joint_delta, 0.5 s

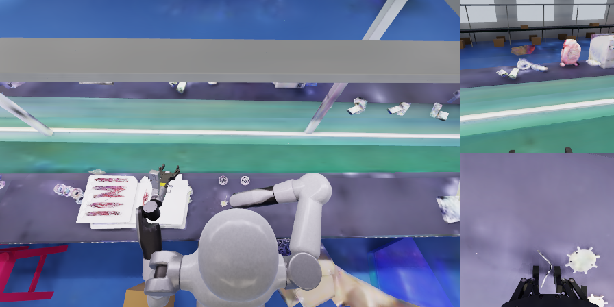R joints 94 19 -127 -107 -13 -6 55, 277 -46 12, 1 -1 -100, -16 99 -2, 21. L joints 14 19 -20 -125 -20 41 -16, 467 321 228, 95 -13 -28, -13 -99 0, 69. Camera 54 23 1224, 45 -2 -89, 0 -100 2

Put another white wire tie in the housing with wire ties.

R508504503498511495509491
